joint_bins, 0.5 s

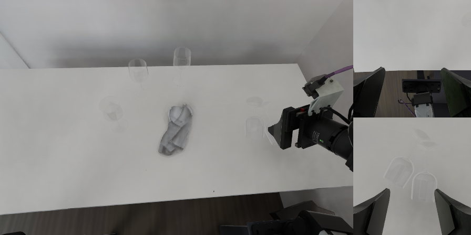R joints -13 47 30 -22 -21 -18, 259 -315 115, 78 20 -60, 25 -97 2, 71. L joints 12 86 110 -88 5 10, 273 357 299, 45 0 -89, 0 -100 0, 87. Camera 51 0 563, 48 -7 -88, -7 -100 4

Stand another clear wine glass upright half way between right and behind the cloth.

108 113 127 120 127 126 207 128 128 128 128 128 128 255
